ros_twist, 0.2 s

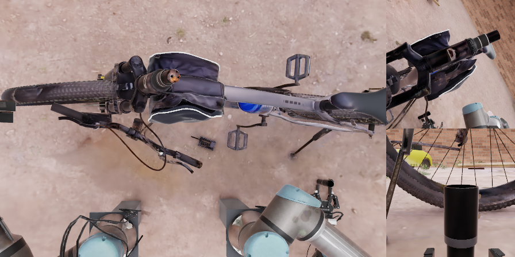R 98 -670 53, 98 -9 -16, -9 -100 0, 54. L 376 368 886, -2 -93 -36, -48 -31 82, 54. Camera 299 21 1610, 5 -5 -100, -1 -100 5

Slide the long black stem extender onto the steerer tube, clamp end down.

right_twist: {linear: {x: 0.018, y: -0.001, z: -0.004}, angular: {x: 0.00, y: 0.00, z: 0.00}}
right_gripper: {position: 0.054}
left_twist: {linear: {x: 0.000, y: 0.000, z: 0.000}, angular: {x: 0.00, y: 0.00, z: 0.00}}
left_gripper: {position: 0.054}
